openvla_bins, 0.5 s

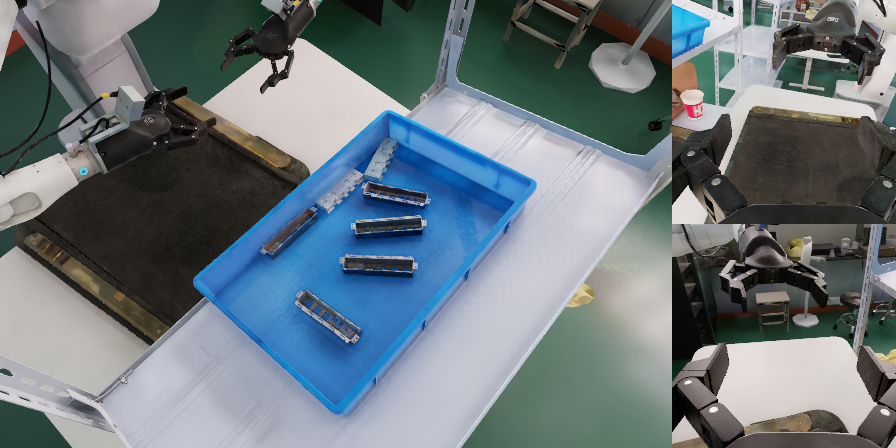R -274 -247 1070, 73 -53 43, 67 67 -31, 96. L -203 -303 1107, -53 80 -28, -85 -51 16, 96. Camera 1207, 1 -46 -89

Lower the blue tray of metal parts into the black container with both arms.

130 152 111 88 163 127 213 149 129 125 102 154 99 211
